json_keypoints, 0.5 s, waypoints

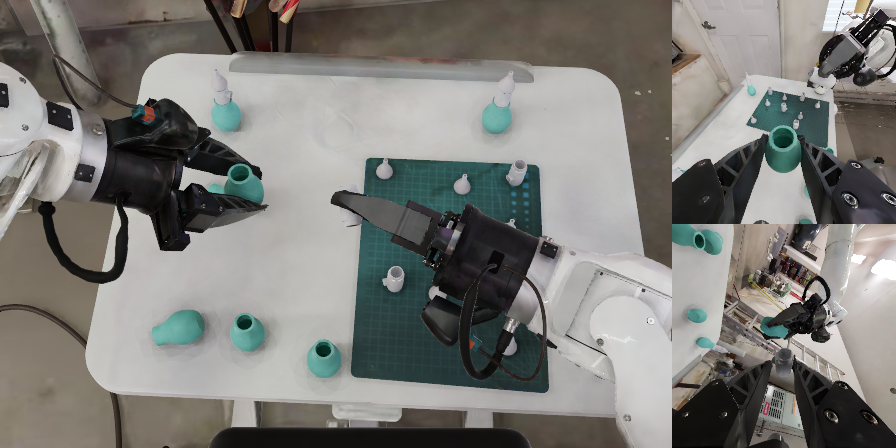R 374 15 234, 40 91 8, -44 11 89, 22. L 398 113 205, 20 -74 -64, -97 -25 -2, 37. Camera 0 0 855, 49 4 -87, 3 -100 -2
{"right": {"points": [325.8, -94.3, 224.0, 383.0, 12.9, 215.0, 364.5, 17.6, 252.4]}, "left": {"points": [373.5, 201.3, 282.1, 369.8, 105.6, 204.3, 425.4, 119.9, 205.4]}}

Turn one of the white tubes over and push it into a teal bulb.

{"right": {"points": [355.1, -59.5, 269.6, 398.1, 47.9, 303.3, 379.3, 51.8, 308.8]}, "left": {"points": [402.5, 180.1, 316.5, 387.8, 90.2, 237.8, 407.8, 88.7, 238.3]}}
